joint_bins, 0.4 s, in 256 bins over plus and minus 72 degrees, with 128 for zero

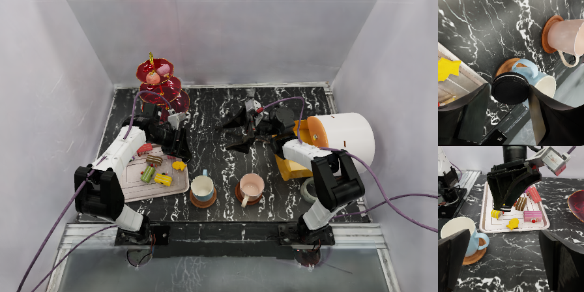R joints 22 94 51 56 -74 13, 293 -16 240, -9 99 5, 100 9 -2, 86. L joints -10 88 69 -52 41 1, 269 142 146, 12 -68 -73, -36 -71 60, 46. Camera -168 -4 953, 51 2 -86, 0 -100 -2

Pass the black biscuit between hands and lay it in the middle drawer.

128 128 128 128 128 128 233 130 123 117 158 146 91 3
